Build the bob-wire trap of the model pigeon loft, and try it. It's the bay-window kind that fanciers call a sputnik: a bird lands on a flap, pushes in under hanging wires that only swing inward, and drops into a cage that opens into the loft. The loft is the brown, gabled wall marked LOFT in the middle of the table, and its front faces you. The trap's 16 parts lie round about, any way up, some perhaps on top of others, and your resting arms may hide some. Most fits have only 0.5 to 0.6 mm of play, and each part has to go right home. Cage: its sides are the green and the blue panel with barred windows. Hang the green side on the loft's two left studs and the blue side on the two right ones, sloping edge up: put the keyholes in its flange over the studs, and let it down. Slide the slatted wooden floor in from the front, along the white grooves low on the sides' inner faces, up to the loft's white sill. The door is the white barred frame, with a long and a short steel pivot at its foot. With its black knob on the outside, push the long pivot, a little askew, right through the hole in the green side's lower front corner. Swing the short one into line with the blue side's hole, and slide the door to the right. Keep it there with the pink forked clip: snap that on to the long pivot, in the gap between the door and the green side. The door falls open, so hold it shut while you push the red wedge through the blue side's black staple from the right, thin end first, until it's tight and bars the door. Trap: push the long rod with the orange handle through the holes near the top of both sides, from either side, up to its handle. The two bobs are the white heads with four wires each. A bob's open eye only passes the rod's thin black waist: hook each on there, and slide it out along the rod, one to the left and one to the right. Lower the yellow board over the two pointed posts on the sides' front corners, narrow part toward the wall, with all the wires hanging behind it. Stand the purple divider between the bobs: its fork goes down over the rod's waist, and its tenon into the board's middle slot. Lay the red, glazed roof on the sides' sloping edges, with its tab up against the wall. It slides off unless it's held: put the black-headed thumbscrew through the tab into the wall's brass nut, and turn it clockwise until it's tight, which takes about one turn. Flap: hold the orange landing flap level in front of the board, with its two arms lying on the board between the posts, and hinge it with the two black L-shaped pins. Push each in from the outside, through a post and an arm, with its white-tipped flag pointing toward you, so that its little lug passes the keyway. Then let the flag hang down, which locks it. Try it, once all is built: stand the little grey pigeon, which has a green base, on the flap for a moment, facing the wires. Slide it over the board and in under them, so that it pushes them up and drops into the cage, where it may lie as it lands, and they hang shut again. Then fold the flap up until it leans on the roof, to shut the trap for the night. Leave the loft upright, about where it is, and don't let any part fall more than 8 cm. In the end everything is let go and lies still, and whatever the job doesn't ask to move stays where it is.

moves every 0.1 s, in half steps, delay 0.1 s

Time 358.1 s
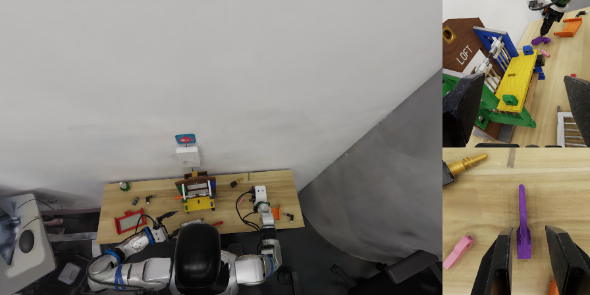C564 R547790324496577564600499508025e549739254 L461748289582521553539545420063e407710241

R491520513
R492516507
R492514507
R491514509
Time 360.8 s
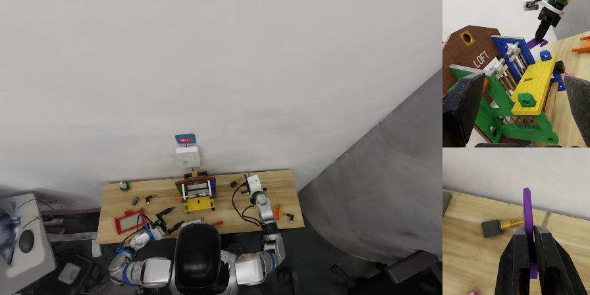C564 R529764338466556575589493545006e553734260 L459753295584496554548552429063e415730244

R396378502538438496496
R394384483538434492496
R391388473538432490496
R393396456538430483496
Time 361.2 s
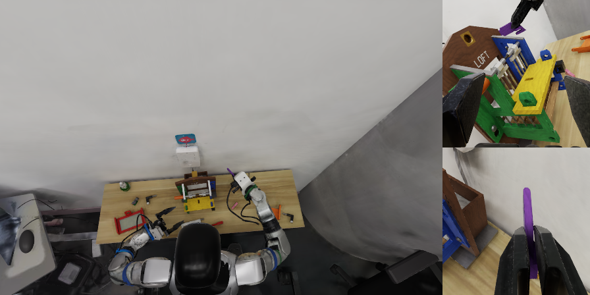C564 R512746336441544568567480571006e555729264 L458753295584496554548552429063e415730244

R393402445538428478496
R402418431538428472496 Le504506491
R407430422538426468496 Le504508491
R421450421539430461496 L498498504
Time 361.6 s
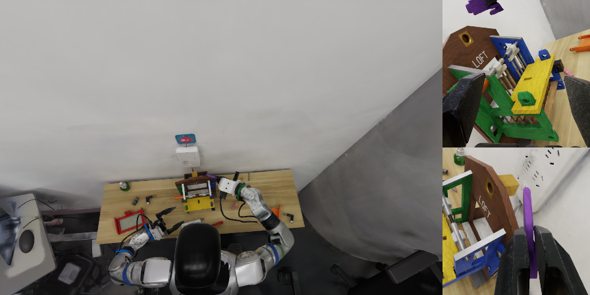C564 R491729323419542542519451585006e556721272 L458753295584496554547552429063e415731244

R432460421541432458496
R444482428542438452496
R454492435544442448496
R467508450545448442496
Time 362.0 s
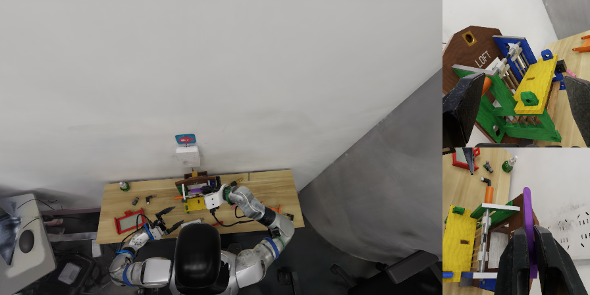C564 R480724310421557521469432566006e554712280 L458753295584496554548553430063e416731243

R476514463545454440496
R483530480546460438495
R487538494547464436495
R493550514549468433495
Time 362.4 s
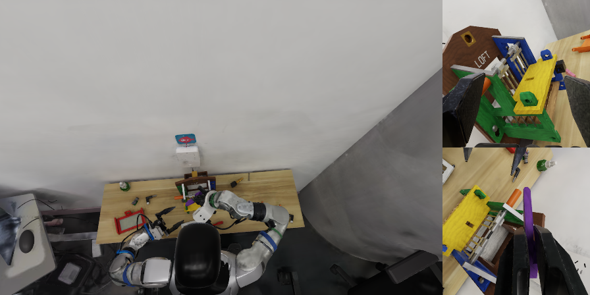C564 R475727304438576520433435536006e547705287 L458753295584496554548552429063e416731243

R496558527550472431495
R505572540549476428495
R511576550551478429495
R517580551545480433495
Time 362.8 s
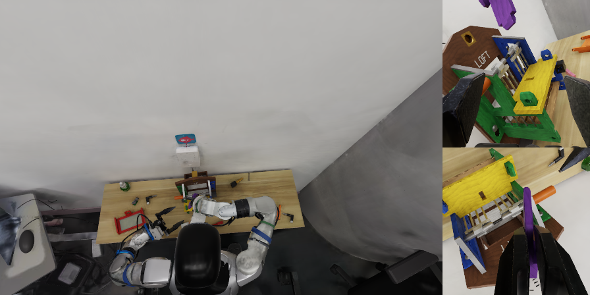C564 R474741307471589535405469500006e534700293 L458753295584496554548552429063e416731243

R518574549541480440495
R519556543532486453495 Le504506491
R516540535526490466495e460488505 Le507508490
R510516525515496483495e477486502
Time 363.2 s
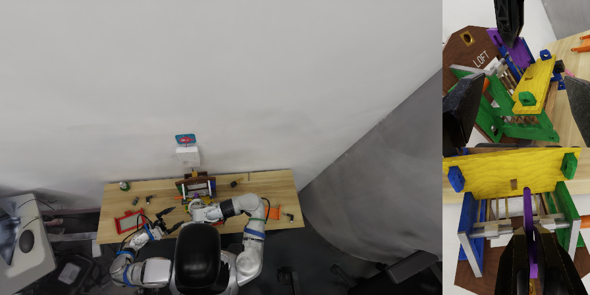C564 R477751311490588547401497486006e527699294 L458753295584496554548552429063e416732243

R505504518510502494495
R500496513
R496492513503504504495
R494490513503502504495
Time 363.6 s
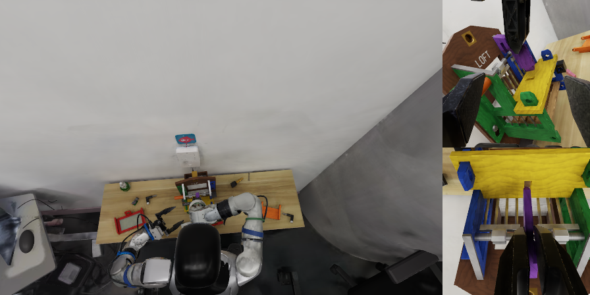C564 R478753312493587549401501485006e524698295 L458753295584496554548552429063e417732242

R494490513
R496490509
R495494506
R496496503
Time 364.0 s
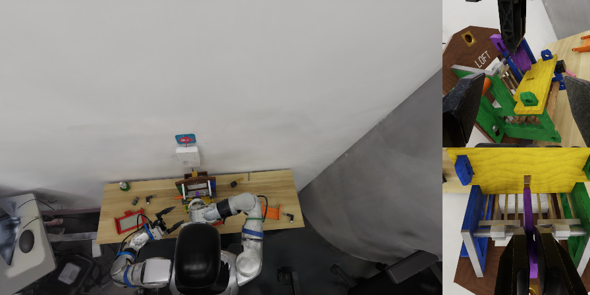C564 R477752313493586550401500486006e524698295 L458753295584496554548552429063e417732242

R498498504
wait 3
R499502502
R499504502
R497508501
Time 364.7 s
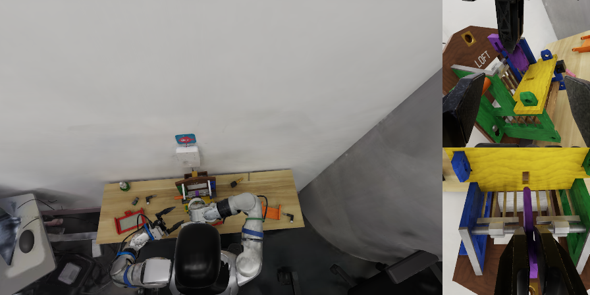C564 R477752314492586551401500486006e524698295 L458753295584496554548552429063e417732242

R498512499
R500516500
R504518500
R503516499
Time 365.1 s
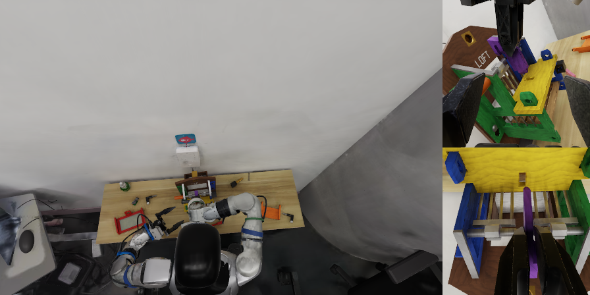C564 R476753314492586551401499485006e523699295 L458753295584496554548552429063e417732242

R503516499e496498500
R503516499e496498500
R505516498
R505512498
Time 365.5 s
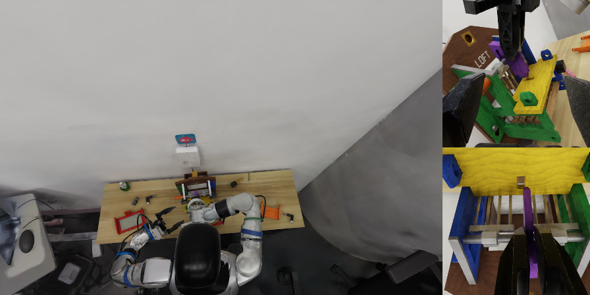C564 R476755314491585551401499485006e523699295 L458753295584496554548552429063e417732242

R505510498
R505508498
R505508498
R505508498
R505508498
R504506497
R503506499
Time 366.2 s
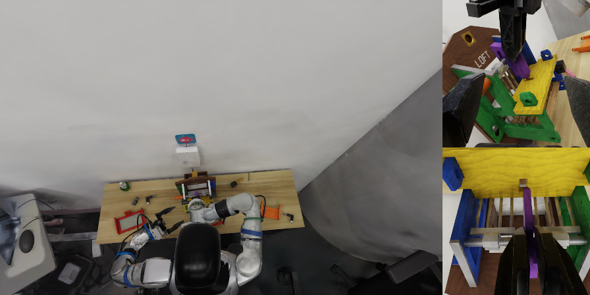C564 R476755314492586551401500485006e523699295 L458753295584496554548552429063e417732242

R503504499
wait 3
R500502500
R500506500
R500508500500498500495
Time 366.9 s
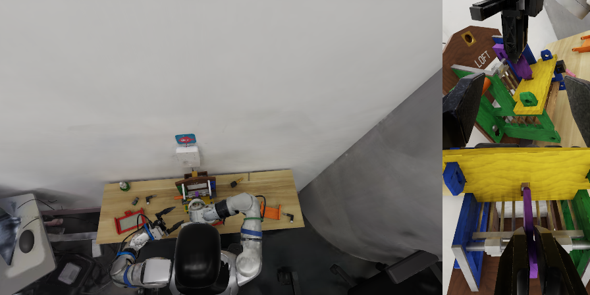C564 R477757314493586550401500486006e523700295 L458753295584496554548552429063e417732242

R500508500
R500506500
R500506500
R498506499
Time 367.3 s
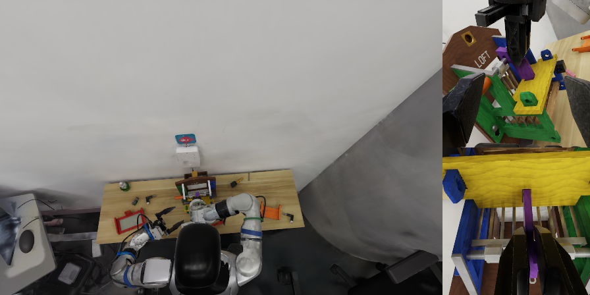C564 R477758314492586550401499486006e523700295 L458753295584496554548552429063e417732242

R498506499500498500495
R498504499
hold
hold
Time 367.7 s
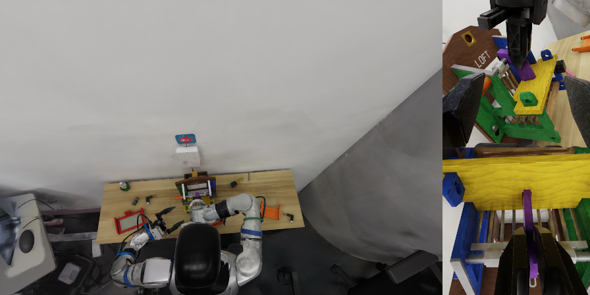C564 R477759314492586550401499486006e523701295 L458753295584496554548552429063e417732242

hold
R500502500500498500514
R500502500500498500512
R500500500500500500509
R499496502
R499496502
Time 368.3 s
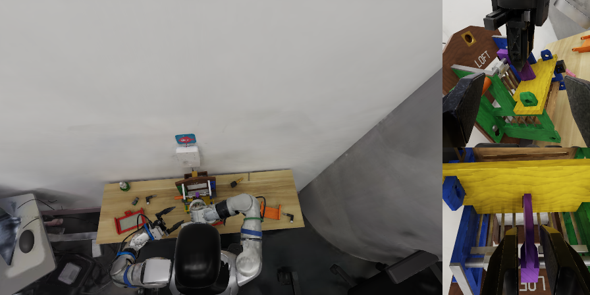C564 R477759313492587549401499485017e523701295 L458753295584496554548552429063e417732242

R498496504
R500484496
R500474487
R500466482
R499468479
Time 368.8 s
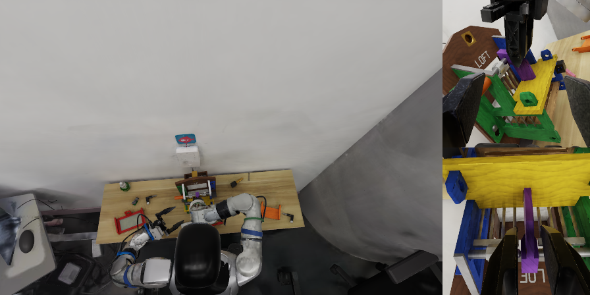C564 R477756312492586550401499485017e523700295 L458753295584496554548552429063e417732242

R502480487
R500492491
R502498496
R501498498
